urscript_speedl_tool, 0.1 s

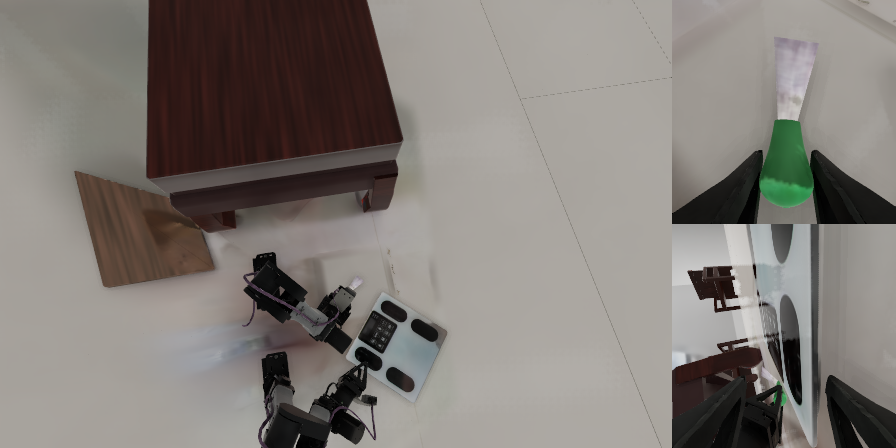R 84 1140 -129, 56 35 75, -25 94 -25, 57. L 29 1167 94, 42 71 57, 80 0 -60, 34. Camera 1185, 0 95 30, 100 0 0

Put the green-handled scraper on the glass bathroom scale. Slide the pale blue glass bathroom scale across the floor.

speedl(in_tool([0.021, -0.053, 0.011, 0.06, 0.04, -0.15]), a=5) # right
rq_move(92) # right
speedl(in_tool([0.000, 0.000, 0.000, 0.00, 0.00, 0.00]), a=5) # left
rq_move(214) # left
